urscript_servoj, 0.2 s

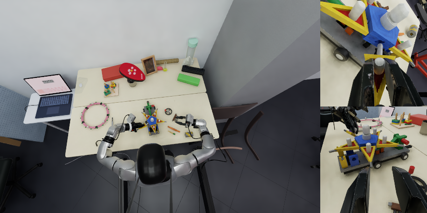R joints -41 -73 68 27 87 -35 73, 287 -164 121, 28 95 -13, 96 -29 0, 27. L joints -49 63 -36 3 -81 53 -38, 281 78 95, 18 -85 -49, -62 -49 62, 12. Camera 45 -41 994, 38 -2 -93, -9 -100 -2
servoj([-0.7154, -1.2720, 1.1885, 0.4771, 1.5122, -0.6079, 1.2680]) # right
rq_move(171) # right
servoj([-0.8485, 1.0915, -0.6311, 0.0470, -1.4140, 0.9326, -0.6609]) # left
rq_move(218) # left

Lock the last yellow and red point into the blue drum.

rq_move(172) # right
servoj([-0.8673, 1.0708, -0.6365, 0.0592, -1.4151, 0.9419, -0.6451]) # left
rq_move(255) # left
